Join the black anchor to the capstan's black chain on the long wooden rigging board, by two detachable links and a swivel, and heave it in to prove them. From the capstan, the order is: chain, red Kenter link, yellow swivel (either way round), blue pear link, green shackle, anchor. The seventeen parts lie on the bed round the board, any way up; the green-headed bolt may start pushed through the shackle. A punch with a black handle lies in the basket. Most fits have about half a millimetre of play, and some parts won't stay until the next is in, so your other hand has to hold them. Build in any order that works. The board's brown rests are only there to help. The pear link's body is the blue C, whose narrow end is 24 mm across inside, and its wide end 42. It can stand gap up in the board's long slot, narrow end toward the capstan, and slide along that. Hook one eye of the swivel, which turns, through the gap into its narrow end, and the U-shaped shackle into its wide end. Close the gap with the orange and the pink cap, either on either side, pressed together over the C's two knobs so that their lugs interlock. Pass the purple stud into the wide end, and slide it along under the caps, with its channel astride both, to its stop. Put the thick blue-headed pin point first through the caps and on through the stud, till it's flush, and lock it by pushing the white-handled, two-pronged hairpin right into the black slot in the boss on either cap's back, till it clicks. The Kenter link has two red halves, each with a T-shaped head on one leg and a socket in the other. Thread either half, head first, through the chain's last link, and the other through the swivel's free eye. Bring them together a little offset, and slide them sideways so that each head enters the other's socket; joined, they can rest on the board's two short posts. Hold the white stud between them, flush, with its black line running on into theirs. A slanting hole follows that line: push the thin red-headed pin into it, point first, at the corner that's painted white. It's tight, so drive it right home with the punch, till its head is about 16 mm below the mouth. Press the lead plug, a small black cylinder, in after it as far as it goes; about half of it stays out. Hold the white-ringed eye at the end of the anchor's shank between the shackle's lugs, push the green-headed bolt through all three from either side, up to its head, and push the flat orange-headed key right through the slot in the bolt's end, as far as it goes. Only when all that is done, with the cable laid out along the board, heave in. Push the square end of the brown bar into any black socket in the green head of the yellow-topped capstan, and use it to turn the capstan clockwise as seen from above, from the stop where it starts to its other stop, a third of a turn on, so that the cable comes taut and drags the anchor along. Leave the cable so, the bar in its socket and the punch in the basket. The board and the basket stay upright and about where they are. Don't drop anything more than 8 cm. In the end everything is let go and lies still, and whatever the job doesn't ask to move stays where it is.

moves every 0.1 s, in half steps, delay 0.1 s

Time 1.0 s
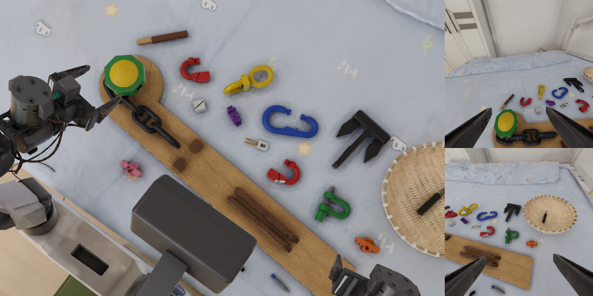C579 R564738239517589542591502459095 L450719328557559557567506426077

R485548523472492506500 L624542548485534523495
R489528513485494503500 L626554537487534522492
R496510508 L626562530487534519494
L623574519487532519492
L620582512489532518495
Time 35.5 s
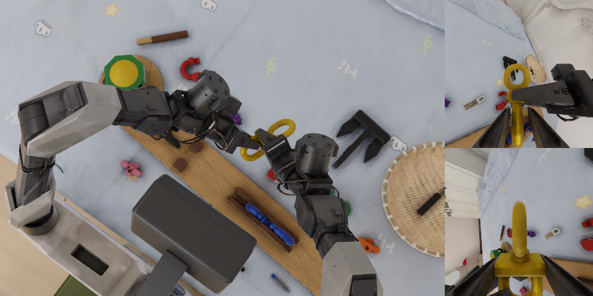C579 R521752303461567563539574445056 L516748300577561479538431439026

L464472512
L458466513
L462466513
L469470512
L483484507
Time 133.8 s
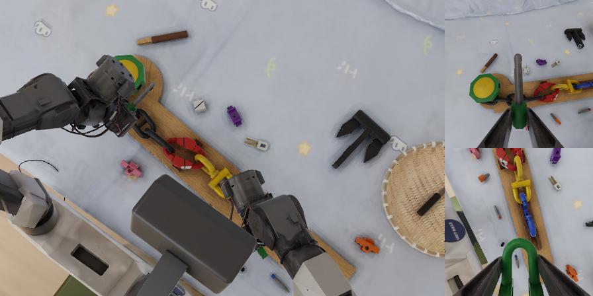C579 R517758257505600493578500563047 L451745318526594522566499425020

R486568572495472494490
R487568557496484495490
R496560528496492498490
R501554509
R506532498
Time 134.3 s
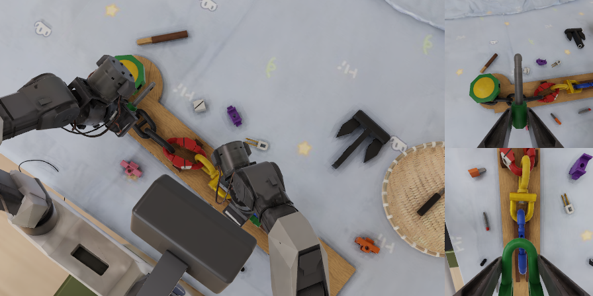C579 R514772268508599493567500574047 L452745318526594522566499425020

R505512496
R502502499
R503502500
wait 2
R507500500
R510498500
R509498499
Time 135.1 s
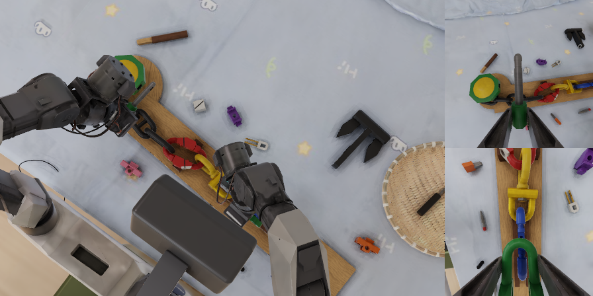C579 R515773268509599492567500574047 L452745318526594522566499425020

R504498499
hold
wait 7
R502514499
R503528498501500502490
R505536494
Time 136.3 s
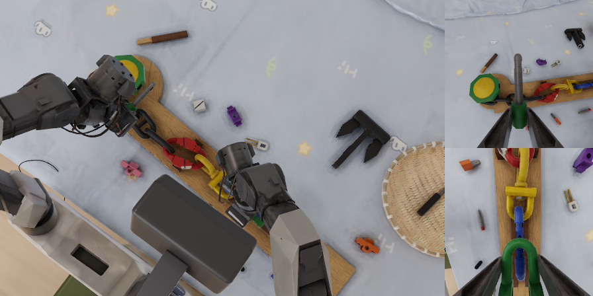C579 R516776268509599493567500574047 L452745318526594522566499425020

R505534494501500502490
R502534493
R504534492501500502490
R511522485505500506490
R519510479508500511490
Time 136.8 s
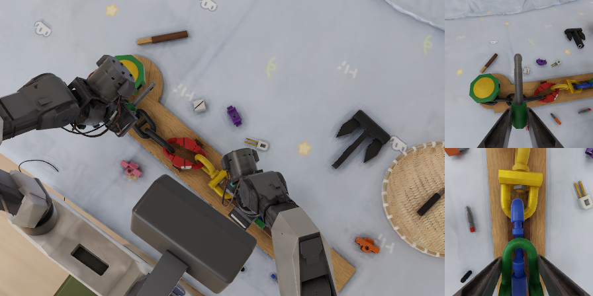C579 R517784267506600495566499575047 L452745318526594522566499425020

R527498476513502515490
R528494477515502517490
R528494474516502518490
R526496478519502519490
R518496484510502510490
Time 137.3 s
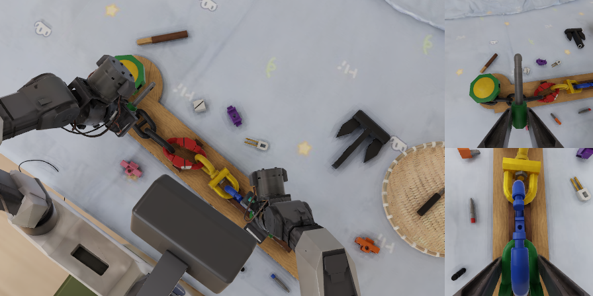C579 R523785262491599508566500575047 L452745318526594522566499425020

R515498487506502505490
R512504489506500505490
R515508484
R507504490502500503490
R505502494
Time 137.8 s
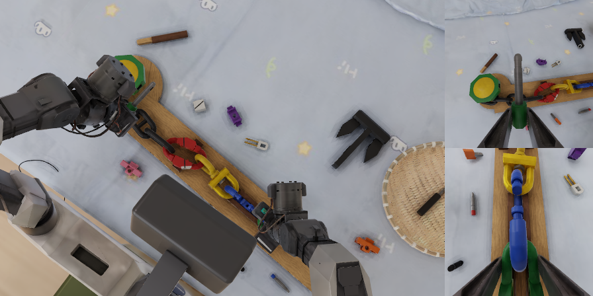C579 R526785259487598513567499575047 L452745318526594522566499425020

R509502489
R512504486
R512504486
R509504489
R506504491
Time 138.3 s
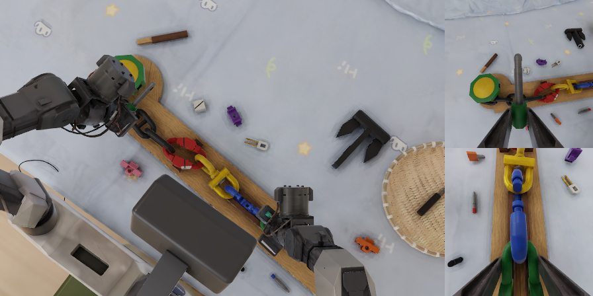C579 R528785258486598514567499575047 L452745318526594522566499425020

R504504492
R502504493
R502504493
R502504493
R502504493
R502504496
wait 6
R500502497497500500514
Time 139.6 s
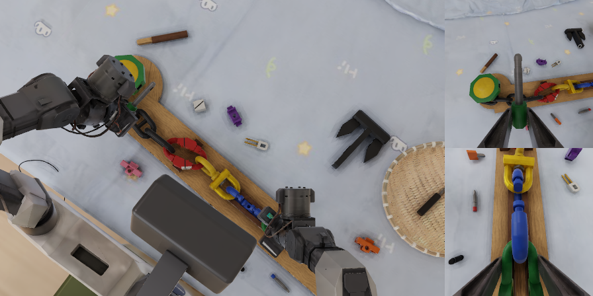C579 R529785258486598514567499574047 L452745318526594522566499425020

R500502497497500500512
R500502500500500500510
R494494512
R495494506
R496494505
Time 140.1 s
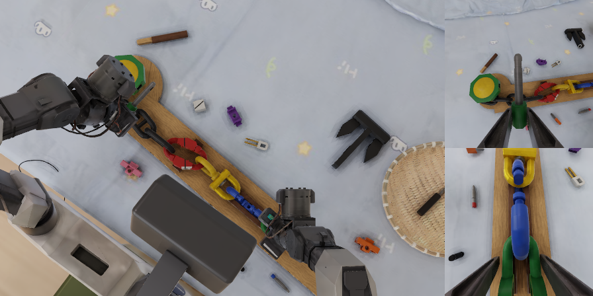C579 R529786256487598511567500574058 L452745318526594522566499425020

R498480504
R500466503
R504450502
R507442502
R505446504
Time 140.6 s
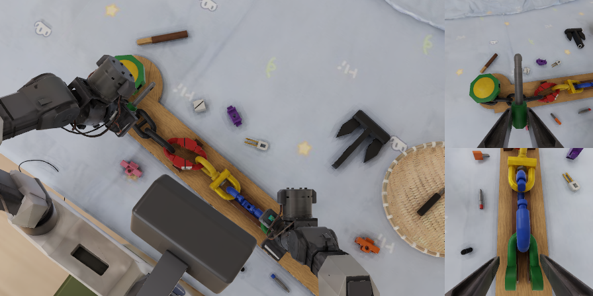C579 R530779255486599510566501575058 L452745318526594522566499425020

R504454505
R502472503
R502486506
R501494504
R501496504
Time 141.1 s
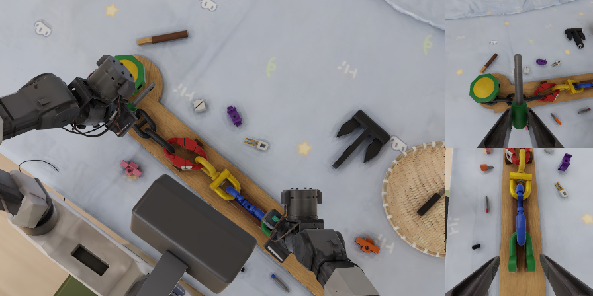C579 R530774255486598512566500575058 L452745318526594522566499425020

R500498503
R500498503
hold
R511500512502510499500
R521504522502520496500
R536508536502530496500
R542512544505536496500
R555516554506548495495
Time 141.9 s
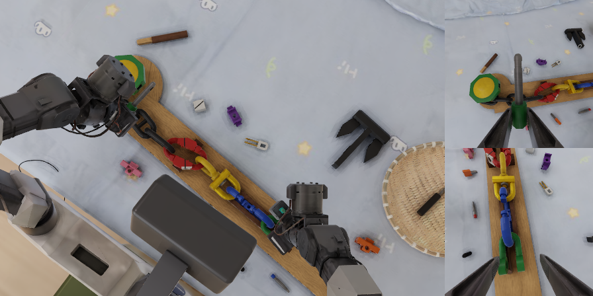C579 R536773262491598517580496560058 L452745318526594522566499425020

R561516560506554495495
R571520570509560496493
R575522576512566496500
R578524577513568498495
R575524576513566498500
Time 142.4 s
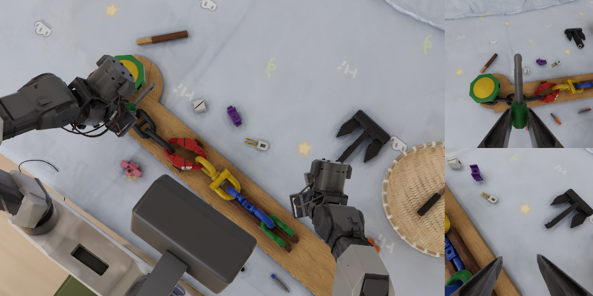C579 R553776279507596529599491506048 L452745318526594522566499425020

R575524576516564498495
R575526576519564499500
R572528569517560500495
R566528563516554501500
R556526553514544499500
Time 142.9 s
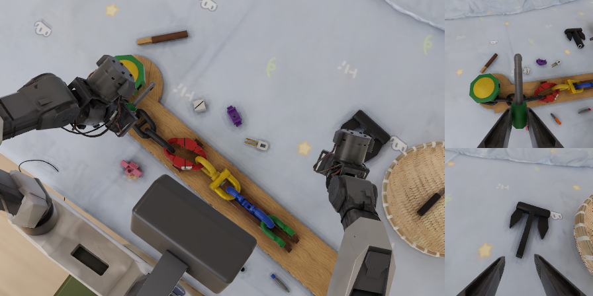C579 R571778298526590536586495449041 L452745318526594522566499425020

R547524545512538499500
R536522533508528501500
R529520526507522500500
R518516511503512500500
R507514502
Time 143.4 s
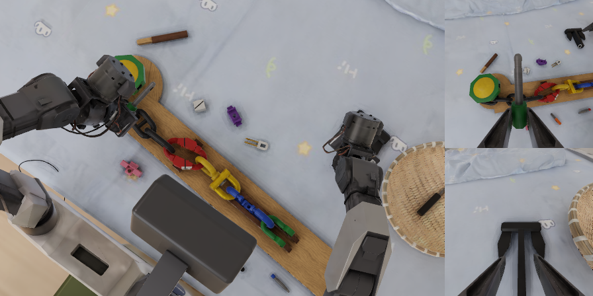C579 R579780307535586537572501430041 L452745318526594522566499425020

R505508496
R505506496
R505506496
R505506496
R503506498
R500504500
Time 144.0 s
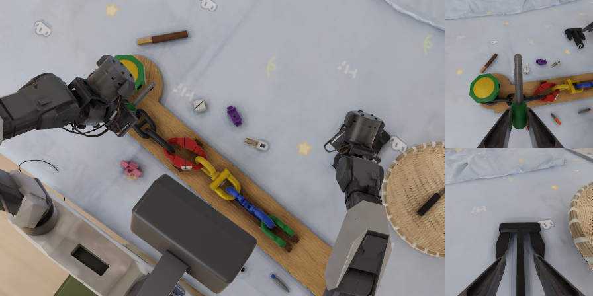C579 R580781306535586536571500430041 L452745318526594522566499425020

hold
hold
hold
hold
R504512505
R507524510
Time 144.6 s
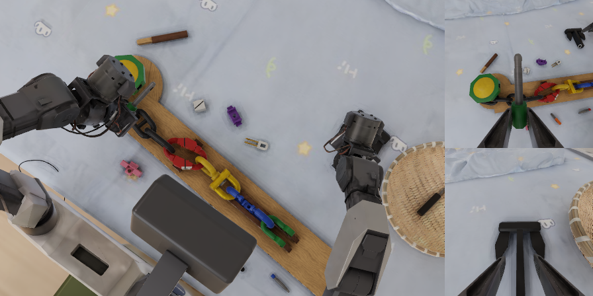C579 R580782306535587536572500430041 L452745318526594522566499425020

R511538509
R513542511
R513544511
R512544513
R513542511
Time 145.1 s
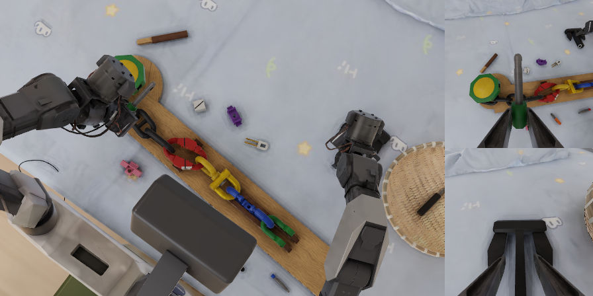C579 R582791309535587536571500430041 L452745318526594522566499425020

R513538511
R508522507
R503510500
R500508497497500500460
R500506497497500500460
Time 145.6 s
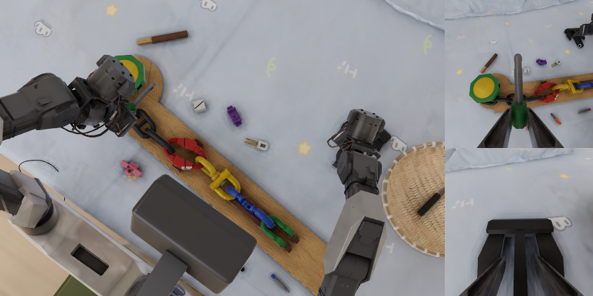C579 R584795311535587536571500430024 L452745318526594522566499425020

R500504500500500500476
R500502500500500500487
R502500499500500500487
R502500499500500500487
R500488500
R498474501
R498460501
R499448506
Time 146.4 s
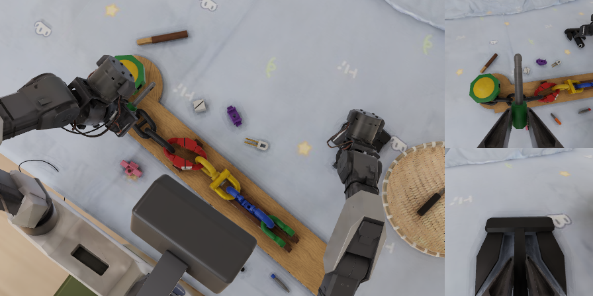C579 R583794309533588533572499430014 L452745318526594522566499425020

R501442512506500498490
R499442513509500499490
R497458512507500500490
R495474511
R495482511
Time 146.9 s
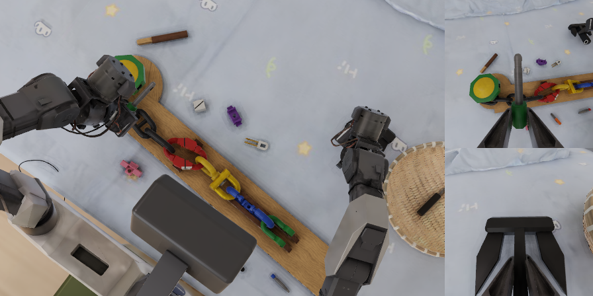C579 R584787309534588534572499430014 L452745318526594522566499425020

R494486509
R494488509
R494488509
R498488507
R501490504
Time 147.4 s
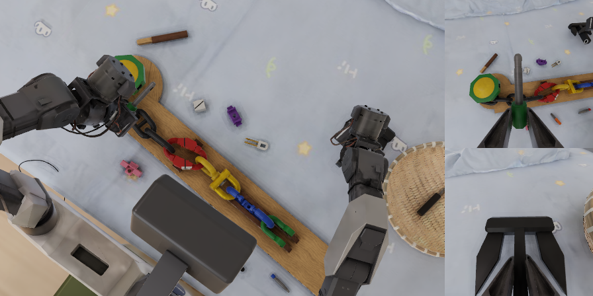C579 R583786310534588535572500431014 L452745318526594522566499425020

R501492502
R501496502
hold
hold
hold
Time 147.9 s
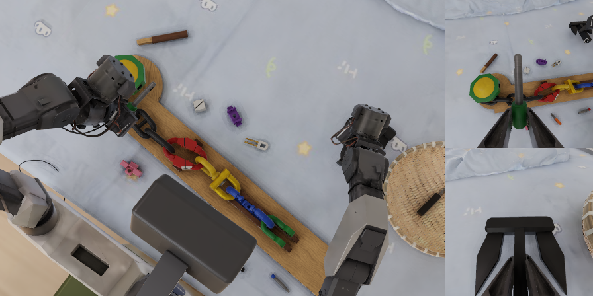C579 R584785311534587536572500430014 L452745318526594522566499425020

hold
R492502486500508503490 L506486491498500497490
R486500473499516508490 L510470483495500494490
R476496453498522514490 L532466469493500488490
R473490443497530517490 L549468459490500483490
R465484424495540521490 L567482439485504479490
R456480413495546521490 L579496425481504477490
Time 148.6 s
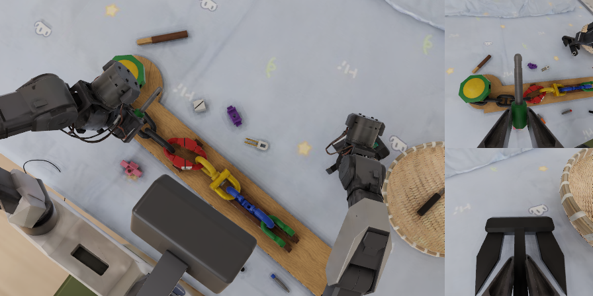C579 R578785299530592527549509414014 L460739310536592515568485428020

R450478398493552520490 L588512411477508479490
R449478389491558519490 L587522402475508483490
R448476385489562513490 L583534397475508486490
R447476383489562508490 L579540395475508486490
R444478382489560505490 L574550394475508489490
